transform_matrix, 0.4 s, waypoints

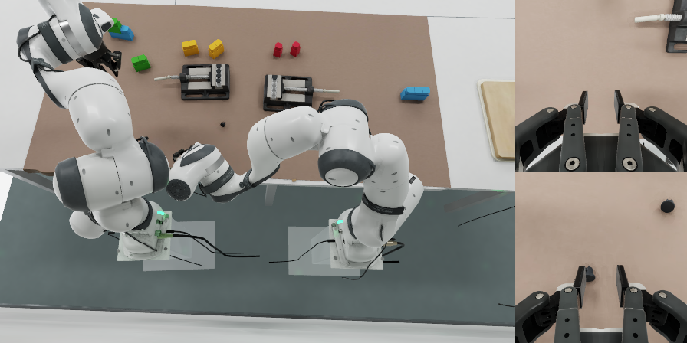R 235 206 52, 66 5 -75, 10 -99 2, 34. L 417 475 244, 0 0 -100, 8 -100 0, 35. Camera -206 -27 1177, 31 0 -95, 4 -100 1
right matrix: 0.747 0.102 0.657 0.235 0.088 -0.995 0.054 0.206 0.659 0.017 -0.752 0.052; gripper: 0.034
left matrix: 0.997 0.078 0.000 0.417 0.078 -0.997 -0.001 0.475 -0.001 0.001 -1.000 0.244; gripper: 0.035

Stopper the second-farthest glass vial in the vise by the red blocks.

right matrix: 0.727 0.124 0.675 0.239 0.095 -0.992 0.080 0.223 0.680 0.006 -0.734 0.049
left matrix: 0.997 0.080 0.000 0.417 0.080 -0.997 -0.002 0.475 0.000 0.002 -1.000 0.244; gripper: 0.034
